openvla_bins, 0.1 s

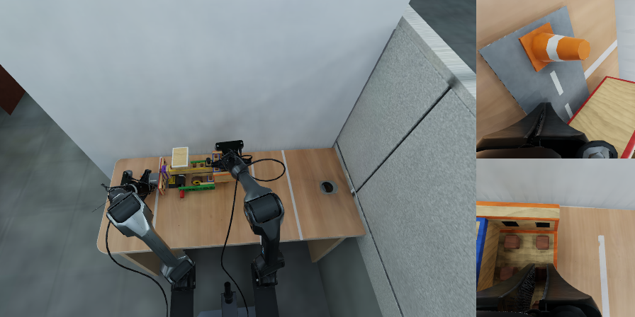R -31 23 1093, -3 7 100, 99 -10 4, 13. L -384 123 1133, 28 -6 96, 27 -95 -14, 0. Camera 1026, 0 -56 -83

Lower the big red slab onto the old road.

132 128 128 128 128 129 0 128 128 128 128 128 128 0
